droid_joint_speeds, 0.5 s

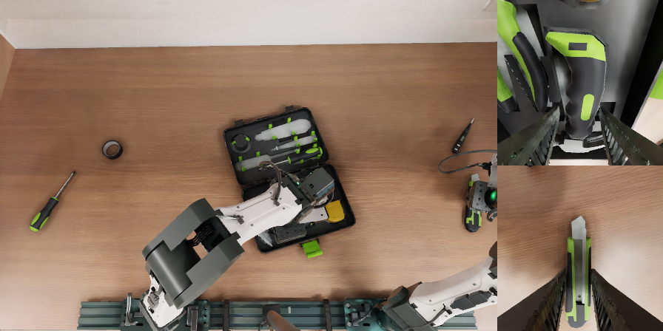R joints -47 110 63 -30 -7 -32, 268 -515 15, 23 -8 -97, -26 -96 1, 34. L joints -51 112 70 -47 -1 22, 210 -22 20, 0 1 -100, -97 -26 0, 54. Camera 38 45 886, 35 2 -93, 0 -100 -2

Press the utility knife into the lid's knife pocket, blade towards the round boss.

[0.02, -0.10, 0.10, -0.20, 0.00, -0.01, 1.00, 0.00, -0.13, 0.00, -0.07, 0.00, 0.00, 0.42]
